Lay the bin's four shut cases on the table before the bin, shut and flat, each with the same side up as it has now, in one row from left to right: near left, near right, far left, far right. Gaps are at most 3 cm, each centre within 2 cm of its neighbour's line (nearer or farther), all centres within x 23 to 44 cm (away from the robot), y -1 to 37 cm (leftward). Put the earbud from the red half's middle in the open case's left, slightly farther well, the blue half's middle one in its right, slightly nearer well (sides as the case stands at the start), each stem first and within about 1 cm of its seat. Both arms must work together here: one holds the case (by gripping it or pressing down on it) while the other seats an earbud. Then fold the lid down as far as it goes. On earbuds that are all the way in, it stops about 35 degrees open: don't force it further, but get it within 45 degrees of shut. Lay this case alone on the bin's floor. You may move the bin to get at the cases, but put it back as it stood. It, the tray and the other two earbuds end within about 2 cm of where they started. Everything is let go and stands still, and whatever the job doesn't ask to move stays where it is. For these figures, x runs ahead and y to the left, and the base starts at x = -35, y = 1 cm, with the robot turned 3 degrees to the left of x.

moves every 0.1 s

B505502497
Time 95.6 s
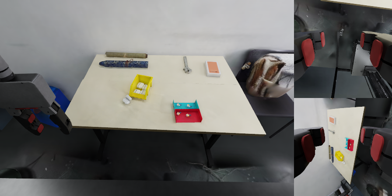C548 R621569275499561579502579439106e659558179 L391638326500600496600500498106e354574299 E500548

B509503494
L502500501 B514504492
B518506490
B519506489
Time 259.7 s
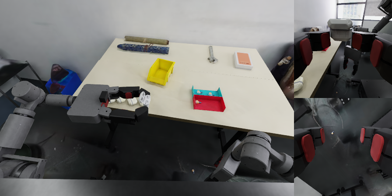C547 R590721303500600501430500429106e635621251 L498607339600500491491499400036e381619282 E500548

R500508500e499509501 L500498500e499508501
R500507500e500509501 L500497500e498508501
R501509500e500509501 L500498500e498508501
R500508500e500509502 L500497500e498508501
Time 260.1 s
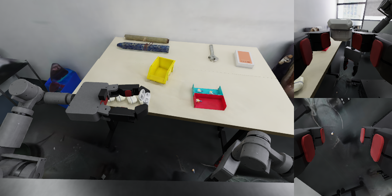C548 R590720304500600500430500428106e635620253 L498603340600500492492499400036e381617282 E500548

R500508500e500509501 L500498500e499508501
R500507500e500509502 L500497500e499507502
R501509499e500509501 L500498499e499507501
R500508500e500509502 L500497500e498507502
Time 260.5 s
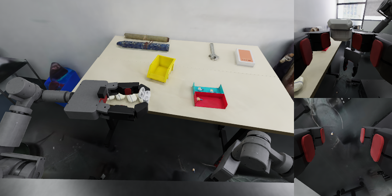C547 R590721305500600501430500428106e636620254 L498600340600500492492499400036e381617283 E500548

R500508500e499509502 L500498500e499507502
R500507501e499509502 L500497500e499507502
R500509500e499509501 L500498500e499507502
R499508500e500509502 L500497500e498507502
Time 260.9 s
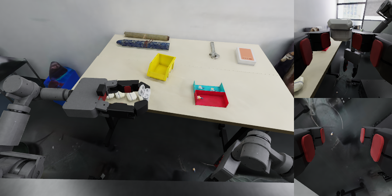C548 R594721303500600501431500428106e640620252 L503597338600500492492499400036e385617281 E500548

R500508500e500509502 L500498500e498507502
R500507500e500509502 L500497500e498507502
R501509500e499509501 L500498500e499507502
R500508500e500509502 L500497500e499507502
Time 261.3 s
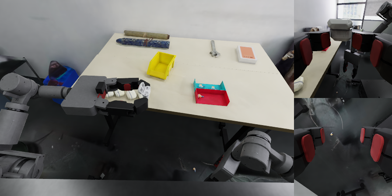C548 R591722303500600501430500428106e637621251 L499596338600500492492499400036e381617283 E500548

R500508500e500509502 L500498500e499507502
R500507501e500509502 L500497500e498507503
R500509500e499509501 Le499507502
R500508500e499509502 L500497500e499507503
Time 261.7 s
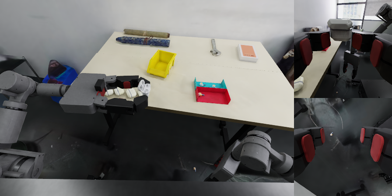C548 R590722304500600501430500428106e635621253 L498593339600500492492499400036e380617285 E500548

R500508500e499509501 L500498500e499507503
R500507500e500509502 L500497499e498507503
R500508500e500509502 L500498500e498507503
R500508500e500509502 L500497500e499506503
